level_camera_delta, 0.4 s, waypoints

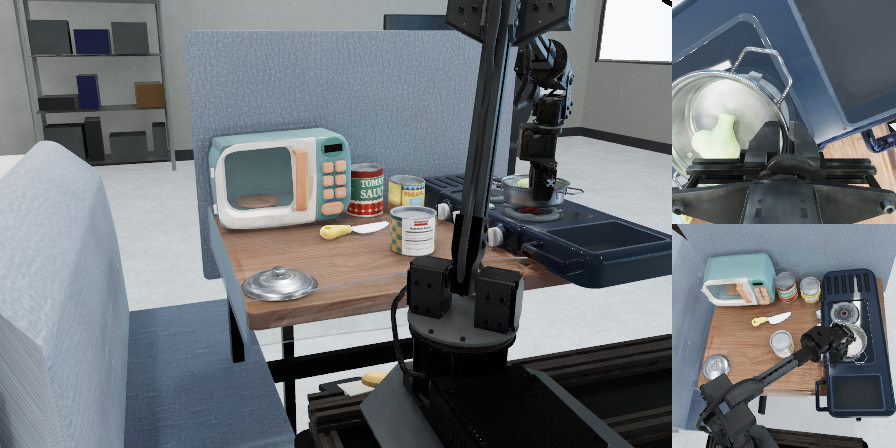R 290 206 797, 3 99 11, -11 12 -99, 10. Camera 290, 0 30 95, 100 0 0

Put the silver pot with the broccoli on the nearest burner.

R499500498500500501513
